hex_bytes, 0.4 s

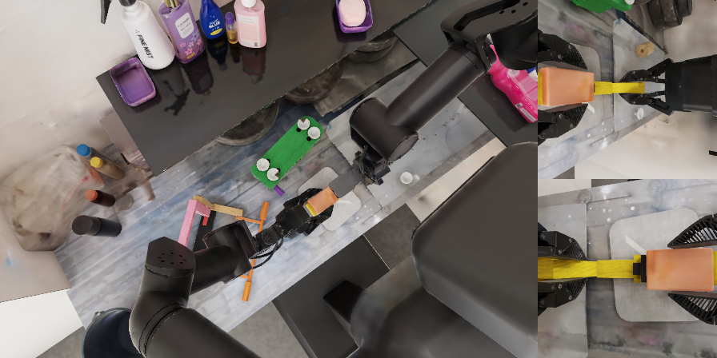R 280 911 218, 11 99 7, -56 0 83, 24. L 162 905 140, 73 45 51, 57 1 -82, 50. Camera 950, 0 98 22, 100 0 0

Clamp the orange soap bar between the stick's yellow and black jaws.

80C8027FB800800800FFF8008018037FC8048094C9
